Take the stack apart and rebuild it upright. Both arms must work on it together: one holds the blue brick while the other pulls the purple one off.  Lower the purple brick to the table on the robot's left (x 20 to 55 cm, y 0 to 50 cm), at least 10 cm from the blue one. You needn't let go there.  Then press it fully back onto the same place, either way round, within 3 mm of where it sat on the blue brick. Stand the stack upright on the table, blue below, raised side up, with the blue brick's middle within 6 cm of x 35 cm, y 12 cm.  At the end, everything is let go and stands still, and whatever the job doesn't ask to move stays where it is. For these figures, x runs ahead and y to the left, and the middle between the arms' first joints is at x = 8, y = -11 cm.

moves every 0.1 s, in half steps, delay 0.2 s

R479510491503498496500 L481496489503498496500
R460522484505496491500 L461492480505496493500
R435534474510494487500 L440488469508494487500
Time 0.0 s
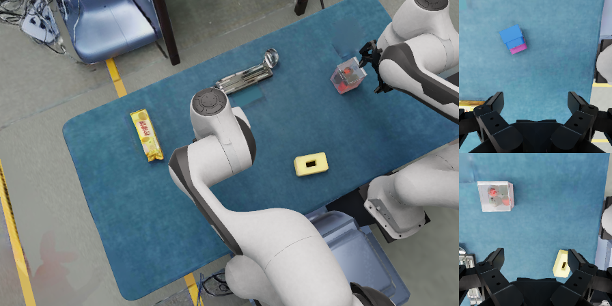C574 R603740376499600499541499409085e653655269 L489743316500600496544496410085e542655214

R420546467513494484500 L424484458510494485500
R414556465513494482500 L418482453511492483500
R439546472510496485500 L441486463508496489500
R443546477510496485500 L445486463506496489500
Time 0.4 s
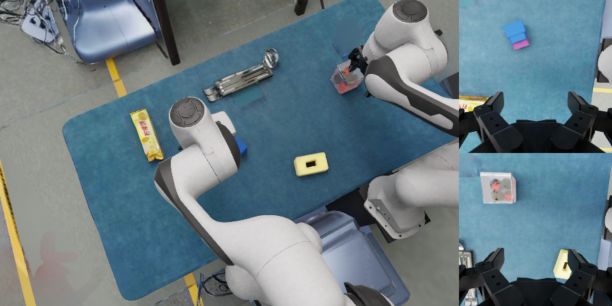C574 R593743372505600504544501410085e651654270 L479741312507600502548498412085e542655213

R441546479512496486500 L445486461506496487500
R431550475515494484500 L436484456507496483500
R445544479512494486500 L445488463504498484500
R441546477510494485500 L441488463505496483500
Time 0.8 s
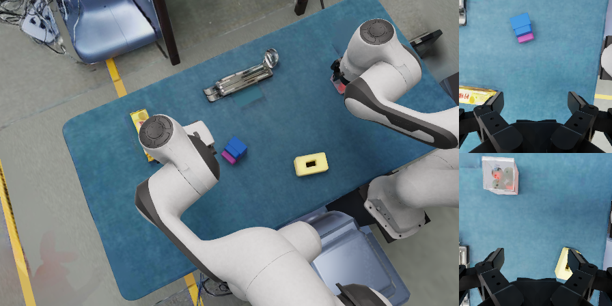C574 R583749368512599509547502412085e648653272 L470739307511599508551501414085e541655213

R437546478513494484500 L439488464505496483500
R427546477513494482500 L433486461505496481500
R436538482510496485500 L446490469505498483500
R428538481510496487500 L444488469505496481500
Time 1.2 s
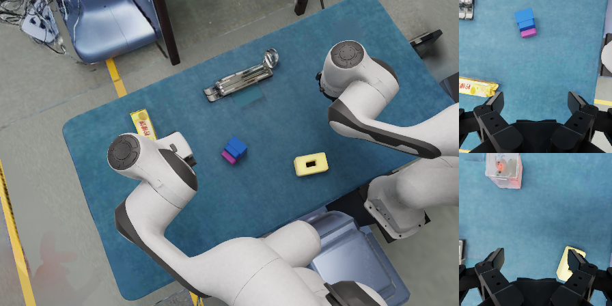C574 R575754363519597515551504414085e644651276 L460736301516598513554503416085e539654214

R426540483510496485500 L442488469505496481500
R416544479513494484500 L434486466507496479500
R430538483510496487500 L446490471505498483500
R428542483508496487500 L453492477502498484500
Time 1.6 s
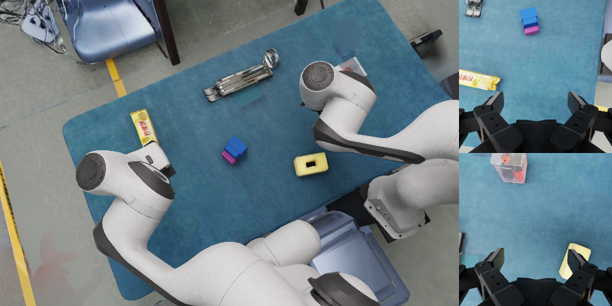C574 R565759359526594522554505416085e637649282 L451734296522596519557503418085e535653217

R425542484508496485500 L463494480502500486500
R418546481511494483500 L464492482502500486500
R434540484506498485500 L474494486502500486500
R432542481506498485500 L483496491502502490500
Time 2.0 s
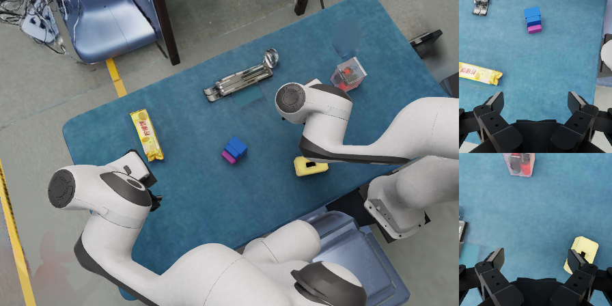C574 R555764355530591529558507419085e630649290 L444733293526594522559502419085e531651220

R430542483509498483500 L494500497499502492500
R420544480511498481500 L500500500499504492500
R434538482506500485500 L504500501499504492500
R429542477506500485500 L504500501499504494500
